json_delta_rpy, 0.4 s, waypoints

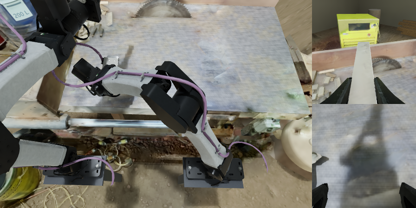R 337 141 81, 63 5 -77, -3 -100 -9, 80. L 467 151 364, 96 -27 -11, -27 -96 0, 23. Camera -63 -41 726, 41 0 -91, 2 -100 0

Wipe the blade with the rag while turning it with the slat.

{"right": {"position": {"x": -7.7, "y": 63.8, "z": 4.8}, "rotation": {"roll": -2.3, "pitch": -10.9, "yaw": 7.4}, "grip": 0.96}, "left": {"position": {"x": 0.2, "y": 0.2, "z": 0.2}, "rotation": {"roll": 0.0, "pitch": -0.1, "yaw": 0.1}, "grip": 0.00}}
